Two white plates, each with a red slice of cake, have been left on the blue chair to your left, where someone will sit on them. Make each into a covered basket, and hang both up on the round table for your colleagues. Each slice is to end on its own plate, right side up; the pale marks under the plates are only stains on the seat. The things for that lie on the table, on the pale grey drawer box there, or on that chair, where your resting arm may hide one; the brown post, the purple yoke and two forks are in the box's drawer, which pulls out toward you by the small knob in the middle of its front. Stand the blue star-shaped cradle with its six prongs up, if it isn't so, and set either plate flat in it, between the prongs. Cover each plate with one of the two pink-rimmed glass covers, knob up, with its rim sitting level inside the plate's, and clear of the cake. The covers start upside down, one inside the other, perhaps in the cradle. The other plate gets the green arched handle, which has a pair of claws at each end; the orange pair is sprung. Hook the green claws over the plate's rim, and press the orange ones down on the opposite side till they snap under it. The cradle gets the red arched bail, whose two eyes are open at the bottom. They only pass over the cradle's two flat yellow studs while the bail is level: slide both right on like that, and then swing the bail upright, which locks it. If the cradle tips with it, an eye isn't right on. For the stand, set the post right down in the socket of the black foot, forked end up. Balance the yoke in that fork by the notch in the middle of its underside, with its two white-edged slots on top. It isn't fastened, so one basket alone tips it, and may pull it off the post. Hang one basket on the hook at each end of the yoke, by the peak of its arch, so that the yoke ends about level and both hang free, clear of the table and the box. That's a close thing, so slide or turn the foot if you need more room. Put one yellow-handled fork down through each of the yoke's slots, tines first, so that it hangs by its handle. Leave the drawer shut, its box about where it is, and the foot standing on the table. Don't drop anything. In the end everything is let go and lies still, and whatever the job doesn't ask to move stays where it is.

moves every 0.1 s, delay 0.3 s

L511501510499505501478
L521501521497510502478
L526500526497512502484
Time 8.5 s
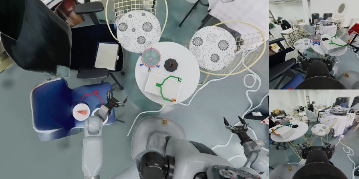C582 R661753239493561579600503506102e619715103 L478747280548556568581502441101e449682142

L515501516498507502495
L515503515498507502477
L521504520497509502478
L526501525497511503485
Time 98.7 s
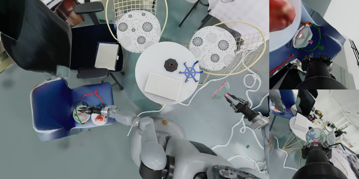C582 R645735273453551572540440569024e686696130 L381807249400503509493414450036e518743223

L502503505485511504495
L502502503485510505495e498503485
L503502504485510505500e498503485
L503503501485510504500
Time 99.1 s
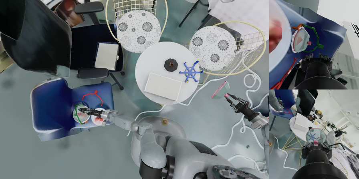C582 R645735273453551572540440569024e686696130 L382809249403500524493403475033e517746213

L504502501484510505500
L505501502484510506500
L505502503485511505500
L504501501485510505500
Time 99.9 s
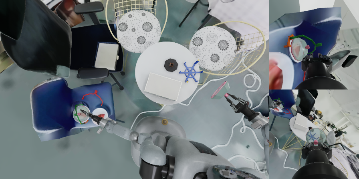C582 R645735273453551572540440569024e686696130 L385813247413505549507403521030e515748196

L508502500485510506495
L509502501485510506500
L508502500484509506500
L509502501486509506500
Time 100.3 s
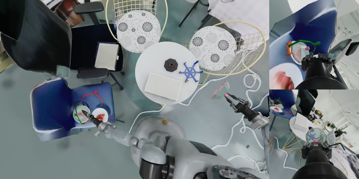C582 R645735273453551572540440569024e686696130 L387814246419510558519411542028e515748188

L508501501489508505500
L506502501490506504500
L506502502491506504500e498497482
L507501502492506504500e496496481
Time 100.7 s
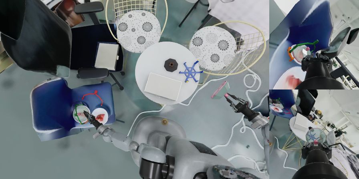C582 R645735273453551572540440569024e686696130 L390816244425516564530423556026e516748180

L507502501491506504500
L506500504493505503500
L504500504497503501500
L503500504
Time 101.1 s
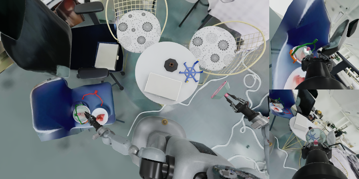C582 R645735273453551572540440569024e686696130 L392817242428521566539433563026e515746173

L502501505
L502501505
L502501505
L502500505
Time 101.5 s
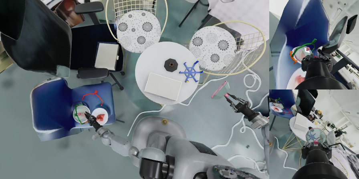C582 R645735273453551572540440569024e686696130 L393817242430523567543438566026e515746171

L502500505
L502500505
L502500505
L502500505
L501500503
L500499502
L500499502
hold
L504501499493504503500
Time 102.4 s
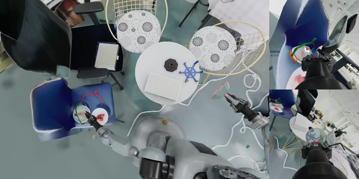C582 R645735273453551572540440569024e686696130 L393817243430523568543438565026e515746171

L508503496487507506500
L509503492486508508495
L511505493486509508495e495491474
L510504493485508508495e494489471
L510503494485509508500
L511501497486509508500
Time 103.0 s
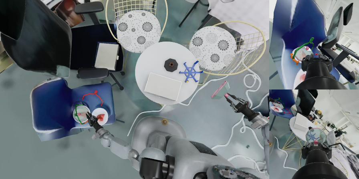C582 R645735273453551572540440569024e686696130 L396818241435529570555454570023e515744165

L510503494486508508500
L512503493487509509500e489485472
L512503492487509509500e485482470
L512504493486510509500
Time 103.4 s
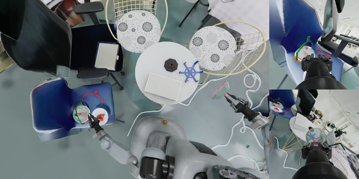C582 R645735273453551572540440569024e686696130 L400820238440538571568477570020e512740155

L512501497487510509500
L511502495487509510500e484482477
L511502492487509510500e479479475
L514503493487510509500
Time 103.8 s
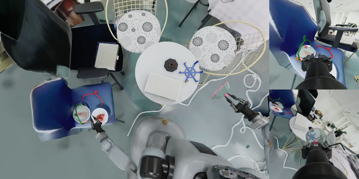C582 R645735273453551572540440569024e686696130 L405822234444544570578501562020e509734145

L513502494488510510500
L513503493488510510500e481481484
L512503491488509510500e475477483
L513503493488510510500
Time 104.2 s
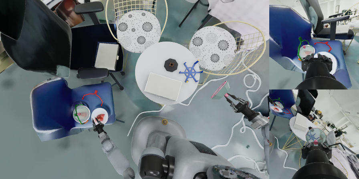C582 R645735273453551572540440569024e686696130 L410824230446550568584524549020e503727136

L515504494489510510500
L514503492489510511500e478481490
L513503490489510511500e472478491
L515504491489512510500
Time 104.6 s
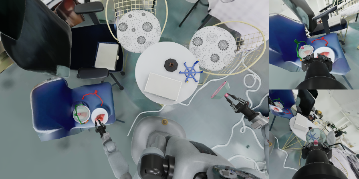C582 R645735273453551572540440569024e686696130 L415825226448554566584544531020e496719131

L516505490489511510500
L514504489489510511500
L514503491490510511500e479485499
L514504491490511511500e475485501
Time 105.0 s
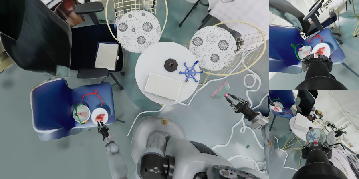C582 R645735273453551572540440569024e686696130 L420827222449556565579561509020e489712128

L515506491490512511500
L515507490491511511500
L513508489491511511500
L511508489491510511500e486496505
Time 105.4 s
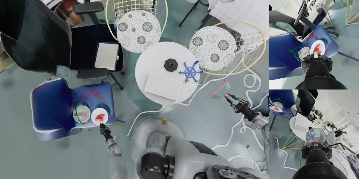C582 R645735273453551572540440569024e686696130 L425828218449557564567574487020e483708127

L509507491493508509500e486496506
L509506494494508507500
L504504495496504504500
L502503497497503503500
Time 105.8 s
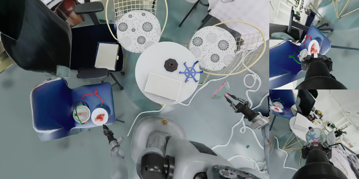C582 R645735273453551572540440569024e686696130 L431831214449557565551580469020e480706128

L503502497497504504500
L504503496497504504500
L504503496497503504500
L503503497497503504500
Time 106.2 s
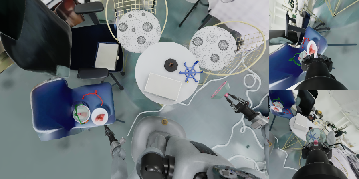C582 R645735273453551572540440569024e686696130 L433832213450558565544581462020e478706128

L504503498498504504500e492500505
L502502499499502502500e492499504
hold
hold
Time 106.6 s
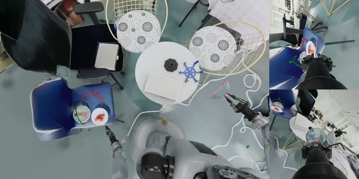C582 R645735273453551572540440569024e686696130 L435833211450557565536582455020e478706129

hold
L490507506500505500500
L479513511501509500500
L477514511500506501500
L485513508
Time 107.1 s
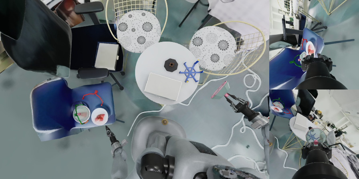C582 R645735273453551572540440569024e686696130 L435834211452557566535582454020e476707131

L496508505499500500479
L497502501500500500479
L499501498500500500489
L499502497499500500495
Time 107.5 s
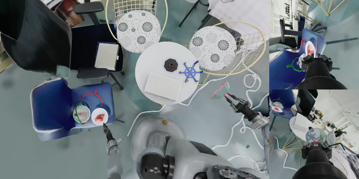C582 R645735273453551572540440569024e686696130 L429839217456557569531582452016e472710136

L500502497499500500495
L500501497499500500495
L500495497
L500489498
